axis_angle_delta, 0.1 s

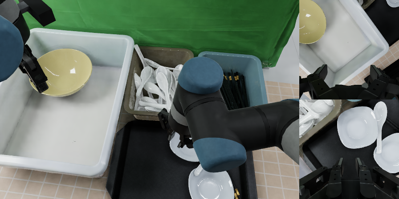R 332 -28 147, 5 7 -100, -52 -85 -9, 25. L 334 303 351, 0 -2 -100, -64 -77 1, 85. Camera 4 -2 792, 57 8 -82, 14 -99 0

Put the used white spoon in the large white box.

right position: -3.0 -7.1 -3.9; rotation: -0.79 0.52 0.32 5.1; gripper: 2.5
left position: 0.0 0.0 0.0
